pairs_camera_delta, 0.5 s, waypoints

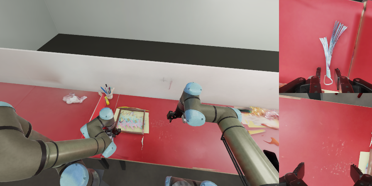R 245 186 815, -4 67 74, -100 -2 -3, 87. L -204 324 947, -4 67 74, -100 2 -7, 29. Camera 943, 3 -67 -74

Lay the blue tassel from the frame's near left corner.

R: position x=+0 y=+0 z=+0 grip=+1 | L: position x=-1 y=-53 z=-52 rotation rx=+0.3 ry=+0.3 rz=-0.2 grip=-1
